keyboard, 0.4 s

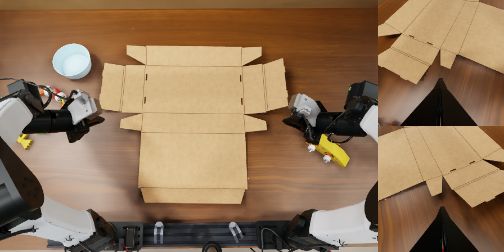R 283 710 239, -62 74 28, 42 1 91, 0. L -254 708 243, 63 73 27, 40 0 -92, 0. Camera 788, 0 95 30, 100 0 0

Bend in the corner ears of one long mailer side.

R> a3 f36 w2 L> d5 f35 w3
